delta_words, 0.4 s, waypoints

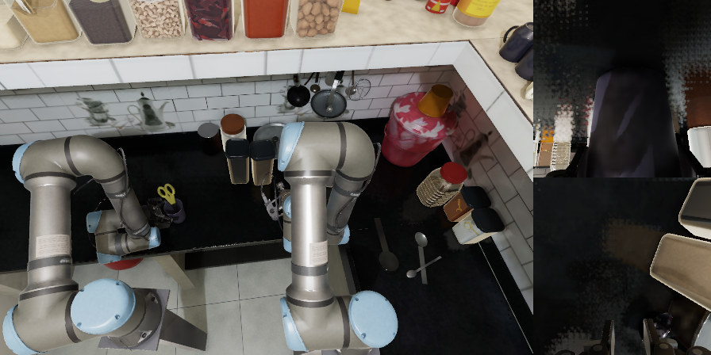R 101 1076 617, -8 79 61, -48 -56 67, 29. L -365 1128 560, 78 48 40, -46 0 89, 73. Camera 1199, 2 84 55, 100 -3 0

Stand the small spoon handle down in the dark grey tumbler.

R right 58 down 2 near 14 cw 13 tipleft 5 open 1 L right 0 tipaway 0 close 40
